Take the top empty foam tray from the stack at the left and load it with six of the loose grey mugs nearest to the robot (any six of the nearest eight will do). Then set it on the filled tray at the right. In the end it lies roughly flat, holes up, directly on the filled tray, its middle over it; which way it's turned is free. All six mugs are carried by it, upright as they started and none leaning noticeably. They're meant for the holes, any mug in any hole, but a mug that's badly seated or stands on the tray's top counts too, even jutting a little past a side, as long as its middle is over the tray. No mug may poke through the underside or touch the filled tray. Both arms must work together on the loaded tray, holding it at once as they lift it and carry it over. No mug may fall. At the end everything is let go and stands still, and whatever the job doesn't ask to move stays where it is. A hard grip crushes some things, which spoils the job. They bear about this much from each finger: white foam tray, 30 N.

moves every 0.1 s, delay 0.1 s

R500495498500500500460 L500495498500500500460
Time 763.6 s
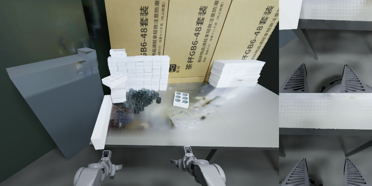C533 R572710352504585552600496499119e556608232 L454717345502587549600499498119e440607231 E500533

R500489495500500500460 L500489495500500500460
R500488492499500500475 L500487493500500500460
R500489491 L500488492500500500470
R500488492 L500488492499500500480
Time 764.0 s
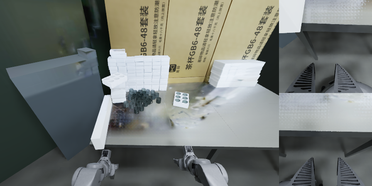C533 R572706351504585552600496499075e556607230 L454713344502587549600499498057e440607228 E500533

R500488491 L500488492
R500492493 L500491495
R500498495 L500496497
R500500497 L500499498
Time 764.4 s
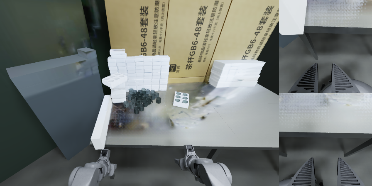C533 R572701349504585552600496499075e556607228 L454709342502587549600499498044e440606226 E500533

R500501498
R500501498
R500501498
R500501498
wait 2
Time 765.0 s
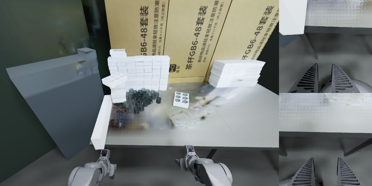C533 R572701349504585552600496499075e557607228 L454708342502587549600499498044e440606226 E500533

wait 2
R496499504501498501500e504501501
R482496514501492502500e513503508
R465491526502483504500e526504518
R457488530501477505500e539504528
R462488523498473504500e549502536
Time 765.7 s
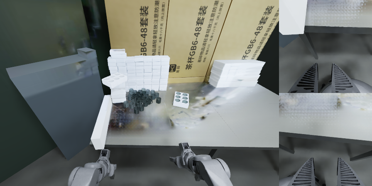C533 R560700353490585552599502516075e564608232 L454709342502587549600499498044e440606226 E500533

R475491512495472502500e555496541
R496494500492474500500e559489543
R520496488489477498500e560481542
R541495482487482496500e558475539
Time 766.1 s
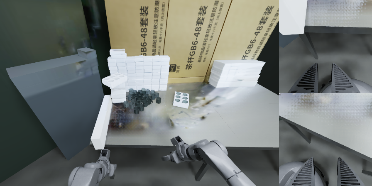C533 R548698352467588534585511552075e585606246 L454709342502587549600499498044e440606226 E500533

R554493480487487495500e552471534
R558490483488492494500e543471527
R551489487490496495500e532476520
R534490495495499497500e519484512
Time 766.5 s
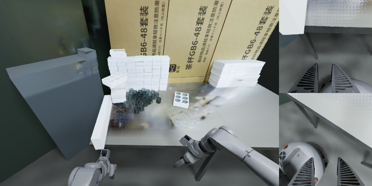C533 R565696342467594510575519563075e603596257 L454709342502587549600499498044e440606226 E500533

R516494501e508493505
R504499501
hold
hold
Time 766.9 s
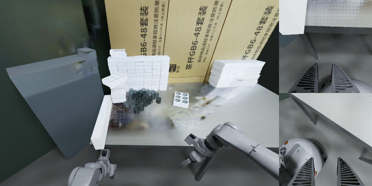C533 R572694341469595508575519563075e608593259 L454709341502587549600499498044e440606226 E500533

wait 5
R499498502500499500500e501499503
R497494507501496499500e502496507
R496487514503493498500e505493511
R495480522505491497500e508489515
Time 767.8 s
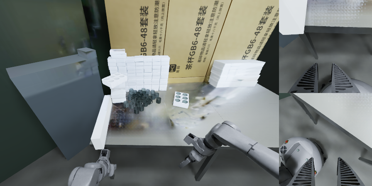C533 R571693341470595506573519566075e608592261 L454709341502587549600499498044e440606226 E500533

R495475526506488496500e510485520
R496470529507486495500e512480523
R500466530507485494500e514476524
R505463528507484493500e516471524
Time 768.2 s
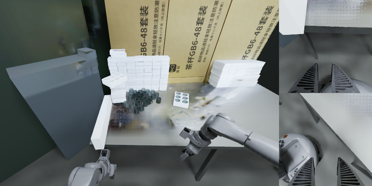C533 R568685348474596507561510579075e612585268 L454709341502587549600499498044e440606226 E500533

R512462526507484492500e518467522
R518462522506485491500e519464519
R523463517505487491500e519462516
R528463513504488491500e519461511
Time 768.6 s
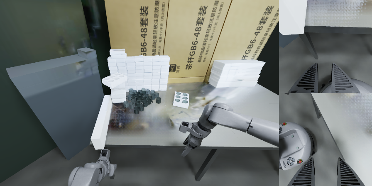C533 R573674352484599507542500591075e619573275 L454709341502587549600499498044e440606226 E500533

R531464507503489491500e519461506
R533465502502491492500e518461501
R532467497501493493500e517463496
R530469494501495495500e516466491
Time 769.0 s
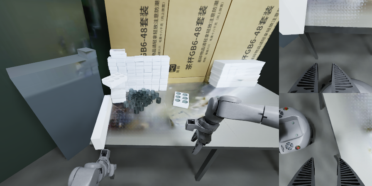C533 R586663349496600505528497596075e626558277 L454709341502587549600499498044e440606226 E500533

R526472491500496496500e514470488
R521475487500497498500e512475486
R515478487500498499500e510479484
R511482487499499500500e508484485
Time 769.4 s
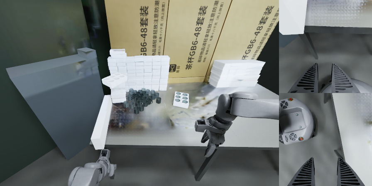C533 R596655341501600502522498597075e632547272 L454709341502587549600499498044e440606226 E500533

R506485489e506488487
R503488490500499501500e504491488
R501490494e503494492
R500494498e501496496
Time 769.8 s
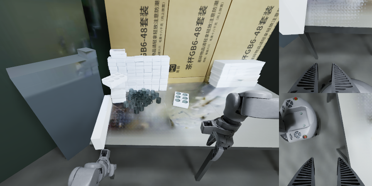C533 R598651334500600499521501598075e634543266 L454709341502587549600499498044e440606226 E500533

R499497501e500499499
R498498504
R499499502
hold
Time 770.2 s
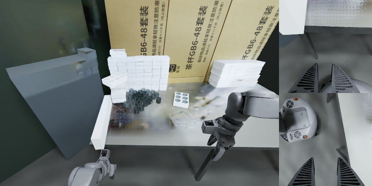C533 R598650334500600500521500598075e634542265 L454709341502587549600499498044e440606226 E500533

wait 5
L504500503500502499500e497500502
L516499510501506497500e490500510
L530497517501512494500e480500521
L539494522500517492500e471498533
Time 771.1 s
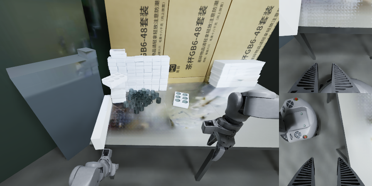C533 R598650334500600500521500598075e634542265 L460709343509587548599495491044e437606229 E500533

L539492520498521492500e463494544
L531492512495523492500e457487551
L515492503493523493500e453479554
L494490494490522494500e450469556
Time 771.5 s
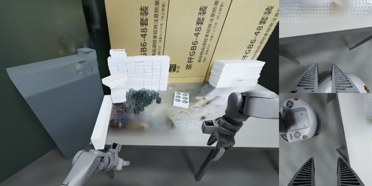C533 R598650334500600500521500598075e634542265 L479706346535586536590479462044e423602245 E500533

L470486487486518496500e450459555
L446479486484513497500e452450551
L429468488484507498500e454442544
L418456492484501499500e458437536
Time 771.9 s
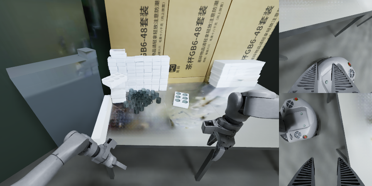C533 R598650334500600500521500598075e634542265 L471699336550586506576459449044e405587265 E500533

L414445497485496498500e464436527
L418437502487491497500e469437517
L426433506490487497500e475440509
L437434508493486496500e480447502
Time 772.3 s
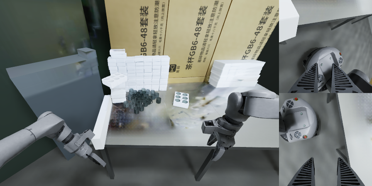C533 R598650334500600500521500598075e634542265 L443678331556582490575444464044e392563275 E500533

L448441509496488496500e485457498
L462454509498490497500e490468497
L478471507499493498500e494480498
L489487504500497500500e498491499
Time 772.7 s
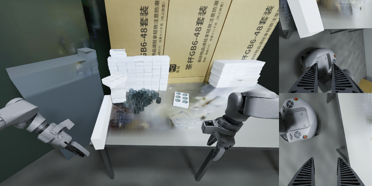C533 R598650334500600500521500598075e634542265 L426657333562578493576438479044e386548275 E500533

L496495502
L499498501
hold
L499499501
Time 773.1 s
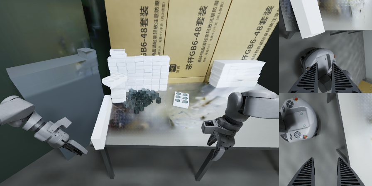C533 R598650334500600500521500598075e634542265 L425655333562578494576438480044e386546275 E500533

L499499501
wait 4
L500500502e501500503
L501501506501501500500e502500506
L503501513502502500500e504499511
L506500520503504501500e506498516
L506497528505505502500e507496520
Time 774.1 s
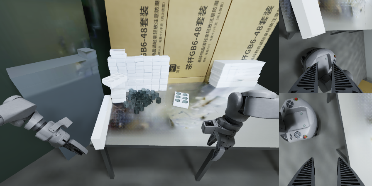C533 R598650334500600500521500598075e634542265 L425656335561579493576439479044e387545277 E500533

L506495534506506503500e509492524
L503494538507508505500e511488527
L500488545509509506500e513484529
L495483549510509507500e514479529
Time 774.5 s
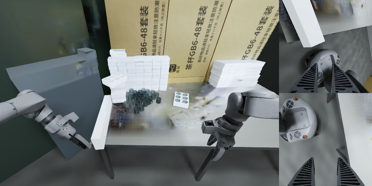C533 R598650334500600500521500598075e634542265 L426657345556582492577444469044e390542287 E500533

L489478552510509509500e515475529
L483472555510509511500e517470528
L477466556511509513500e517466526
L470459557512509514500e516462521
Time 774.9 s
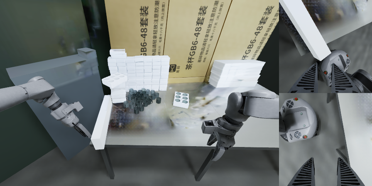C533 R598650334500600500521500598075e634542265 L419651361543590494579460454044e397533297 E500533

L464452555512508514500e516460517
L460448552512506515500e515460513
L458444549511505514500e514462509
L460443543510504513500e513465506
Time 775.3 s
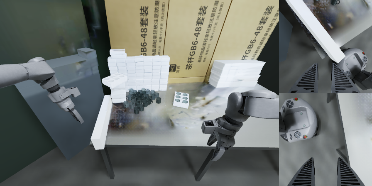C533 R598650334500600500521500598075e634542265 L403636379523597504580484443044e402519303 E500533

L462448534509503512500e511469503
L467453528508503510500e508473500
L476462522506502508500e506480500
L486475514504501505500e504488500
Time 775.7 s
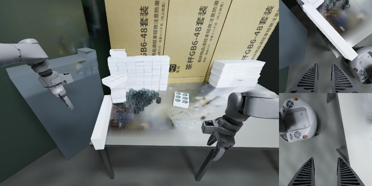C533 R598650334500600500521500598075e634542265 L387618390508599513579502439044e406508305 E500533

L494489507e502494500
L499496503
L500498502
hold
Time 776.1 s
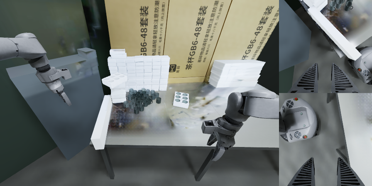C533 R598650334500600500521500598075e634542265 L385614392504599515579506439044e407505304 E500533

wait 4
B504498500
B509496500
B513494500
B517493500
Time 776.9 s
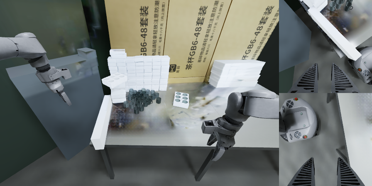C533 R598650334500600500521500598075e634542265 L385614393504599516579506439044e407505305 E500533

B519492500
B520491500
B521491500
B521491499
